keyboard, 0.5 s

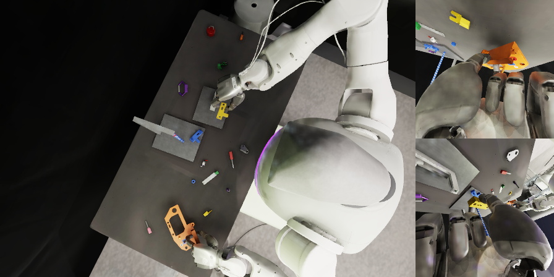R 63 928 219, -12 94 -32, 94 1 -33, 20, tips -50 -73 198, -48 -99 197, -29 -70 100, -9 -76 95, 8 -85 85. L -56 1007 -318, -35 88 32, -89 -21 -41, 14, tips -43 85 191, -41 106 191, -23 78 97, -4 79 90, 17 85 83. Camera 1089, 0 100 9, 100 0 0

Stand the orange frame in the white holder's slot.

R> x20 L> d1 r3 w25 e5 l1 x14
